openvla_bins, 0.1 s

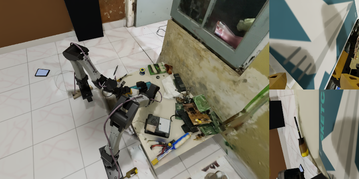R 38 6 1061, -32 -32 89, 17 91 38, 94. L -43 41 1071, 86 30 41, 51 -54 -67, 55. Camera 938, 0 -60 -80

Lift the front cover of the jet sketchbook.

128 128 128 128 128 128 255 130 127 129 128 128 128 149
